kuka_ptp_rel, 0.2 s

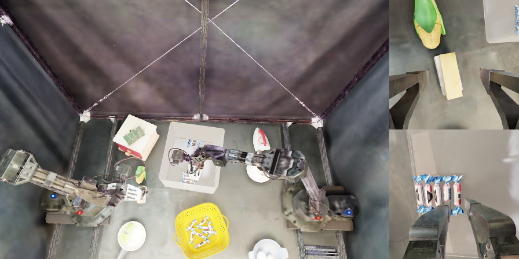R joints -20 32 -4 16 48 -21, 141 39 37, -10 29 -95, 98 -12 -14, 18. L joints -14 -32 65 38 49 -117, 44 263 86, 36 -32 -87, -21 -94 26, 62. Camera -220 12 1243, 43 1 -90, 2 -100 0

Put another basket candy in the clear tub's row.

R: PTP_REL {A1 0.21, A2 -3.06, A3 -1.65, A4 -1.02, A5 4.36, A6 1.98}
R: GRIP(17.6)
